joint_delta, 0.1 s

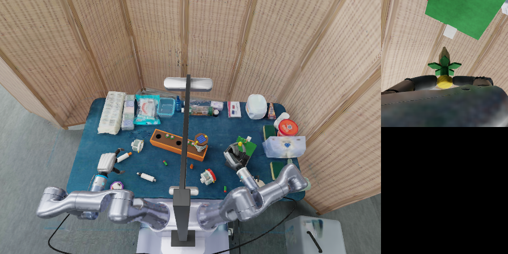R joints 29 -72 -10 -109 -85 81 -153, 379 -297 233, 81 -58 5, 55 73 -41, 21, tips -11 101 115, -23 127 134, -28 82 85, -45 82 78, -63 85 73. L joints -2 -61 2 -107 90 85 4, 287 335 177, 35 -60 -72, 93 12 36, 103, tips 0 66 143, 9 159 147, 16 84 79, 34 89 74, 51 88 66. Camera -188 -7 1331, 52 -1 -85, 2 -100 3

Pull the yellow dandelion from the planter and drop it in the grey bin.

R478447494550497506515479t500500500 L500500500500500500500499t500500500
